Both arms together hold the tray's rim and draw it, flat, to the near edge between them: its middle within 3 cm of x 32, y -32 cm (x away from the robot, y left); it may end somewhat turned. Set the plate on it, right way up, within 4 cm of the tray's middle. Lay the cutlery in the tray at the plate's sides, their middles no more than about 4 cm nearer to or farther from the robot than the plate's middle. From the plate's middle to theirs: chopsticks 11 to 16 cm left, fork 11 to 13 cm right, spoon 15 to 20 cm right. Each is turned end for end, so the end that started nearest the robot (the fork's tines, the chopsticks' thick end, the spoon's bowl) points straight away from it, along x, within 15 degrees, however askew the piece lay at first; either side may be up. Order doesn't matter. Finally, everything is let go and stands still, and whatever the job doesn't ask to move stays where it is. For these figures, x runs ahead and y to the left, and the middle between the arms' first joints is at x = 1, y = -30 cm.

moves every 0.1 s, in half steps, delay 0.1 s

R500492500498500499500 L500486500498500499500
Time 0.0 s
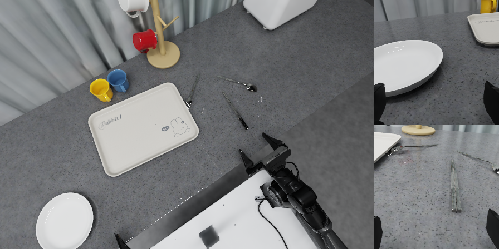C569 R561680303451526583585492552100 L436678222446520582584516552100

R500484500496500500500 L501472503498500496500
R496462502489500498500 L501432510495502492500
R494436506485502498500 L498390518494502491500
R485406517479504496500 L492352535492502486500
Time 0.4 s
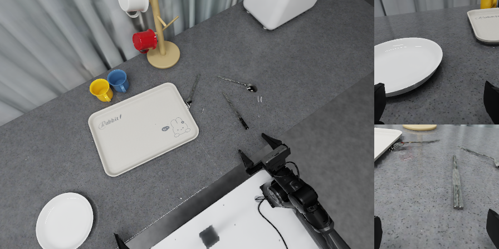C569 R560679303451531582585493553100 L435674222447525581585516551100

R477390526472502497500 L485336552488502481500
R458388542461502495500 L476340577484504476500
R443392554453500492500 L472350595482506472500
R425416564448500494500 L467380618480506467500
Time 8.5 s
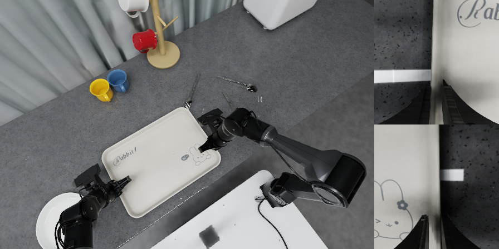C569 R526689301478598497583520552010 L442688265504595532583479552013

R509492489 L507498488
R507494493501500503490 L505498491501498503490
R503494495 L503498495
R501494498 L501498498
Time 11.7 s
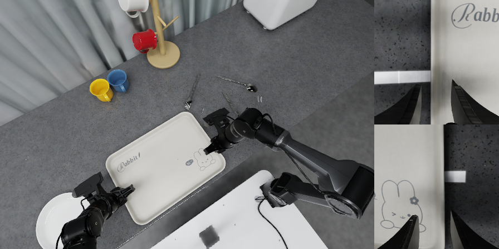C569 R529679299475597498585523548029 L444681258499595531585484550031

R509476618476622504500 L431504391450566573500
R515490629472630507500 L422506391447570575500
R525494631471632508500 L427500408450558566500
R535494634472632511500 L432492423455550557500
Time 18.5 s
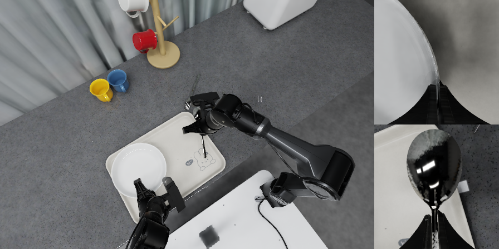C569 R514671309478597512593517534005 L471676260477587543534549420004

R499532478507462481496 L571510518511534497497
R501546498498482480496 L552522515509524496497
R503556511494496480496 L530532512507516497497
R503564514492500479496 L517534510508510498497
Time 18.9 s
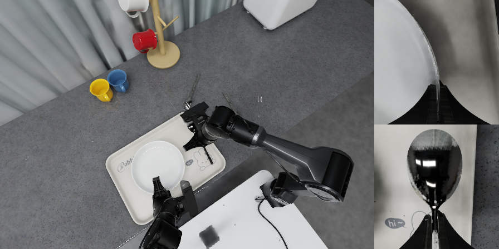C569 R514676303484598509583509555004 L481681261485587547522549416004

R501562517494500480496 L512524512509506496497
R499556521496500483496 L512516512509506496497
R499550521498500487496 L513506513509506496497
R499540521499502490496 L513504510509506496497
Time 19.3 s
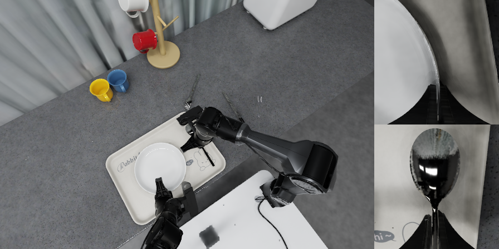C569 R514685303493600503583504555005 L482686261486587548520550416004

R502526520501502494496 L509500508507504497497
R503516518 L509498505504504498497
R504508517 L508498502
R504506517 L508498502503504499497
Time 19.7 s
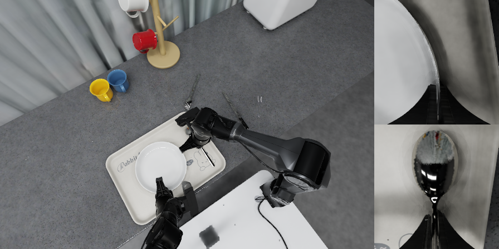C569 R513688304496600502583503555005 L482687262487586549520551417004

R504506517504502498514 L508498502503504499521
R504504517504502498513 L508496502504504498521
R506502513504500498509 L507496504504504498514
R506500506 L505494503
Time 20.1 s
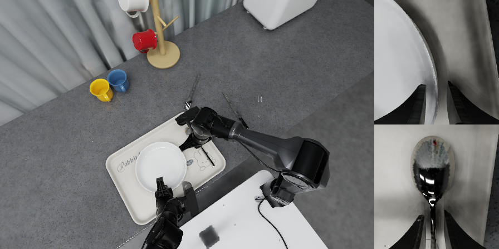C569 R513689305496600503584502555016 L483687262487586549520551416023

R503498502 L505494503
L502494501
L502494501
L500496500
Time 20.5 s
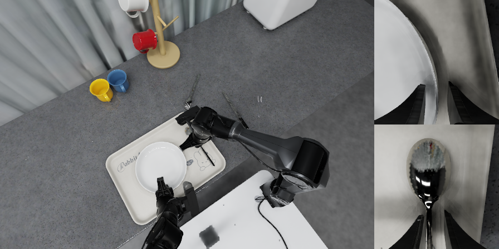C569 R514689306496600504584501555016 L483687262488586550520552417023

L500496500
hold
hold
hold
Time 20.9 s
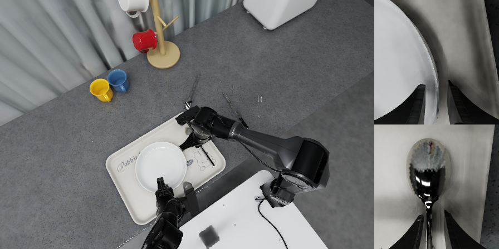C569 R514689306496600504584501555016 L483687262488585551519552417023

hold
R499488502501500503500 L500486496
R497476501504500505500 L502474489
R504448509509502512500 L503446480
R510422518512502519500 L503424472
R541430551510506514518 L453434478492490502500
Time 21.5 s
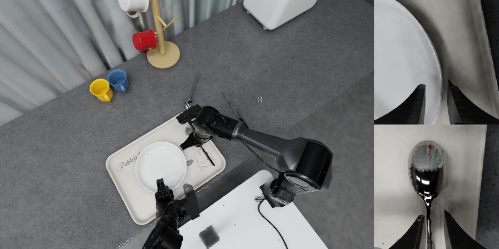C569 R514686307493600506584502555016 L484681261489585552518553417023

R568452584510508506518 L402456487488484504500
R592474599506508501508 L359484486483480504540
R602484601506508499500 L343496481485478502540
R609488590506508499500 L342500466487480499540
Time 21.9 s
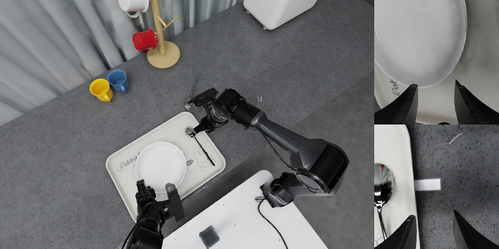C569 R527679321491599511586502550034 L468674259483586547524550417048

R610488577504508500500 L344504451488480497540
R595490559503506499500 L351504437490480494530
R581492543502504501500 L358504429495480492513
R554494526 L371500420501480494500
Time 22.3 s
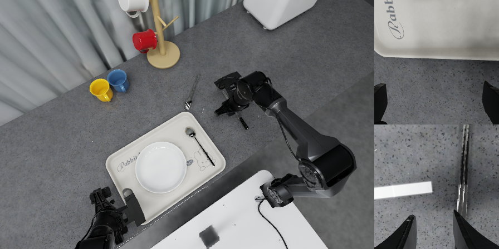C569 R546678334494599514589498546034 L439672250477588541534547419098

R536496515501502503500 L378496416506482494500
R511496505 L403494424509484496500
L425492435511488497500
R494498499 L455496458510490495500
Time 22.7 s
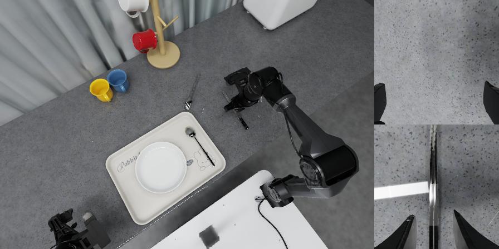C569 R553677337495599515589498545034 L418670235470586541541550424099

R494498499 L474500474509494494500
R494498499 L493504493508496491500
R494498499 L502506504506498490500
R496498500 L507506511507496488500
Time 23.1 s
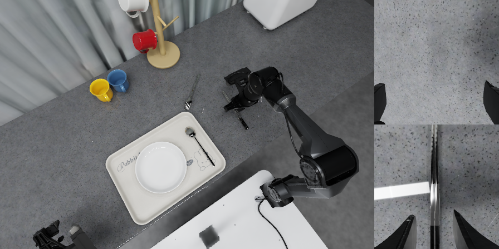C569 R552677337494599515589499545034 L412669230467585542542553426099

L509506512506496487500
L507506511506496487500
L507506511506496487500
L505506510505496491500
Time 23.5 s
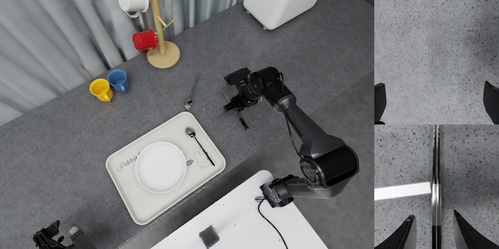C569 R552677337494599514589499545034 L413669230468585543543553427099

L502504508503498495500
L500504504
L501502503
L499502502
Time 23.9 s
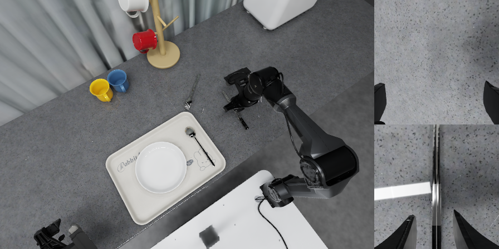C569 R552677337494599514589499545034 L413670231471585544545553428099

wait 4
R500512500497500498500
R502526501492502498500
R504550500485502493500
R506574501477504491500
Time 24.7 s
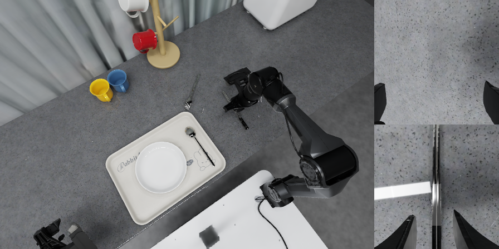C569 R552678337494599513589499545034 L413670231470585544545553428099

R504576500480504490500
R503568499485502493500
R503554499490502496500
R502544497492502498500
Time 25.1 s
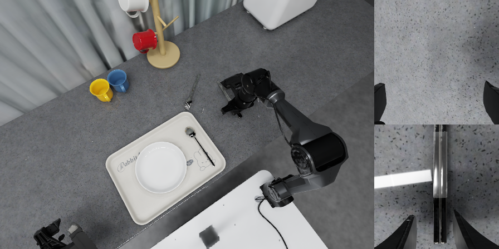C569 R552688337498600504590500544034 L413670231470585544545553428099

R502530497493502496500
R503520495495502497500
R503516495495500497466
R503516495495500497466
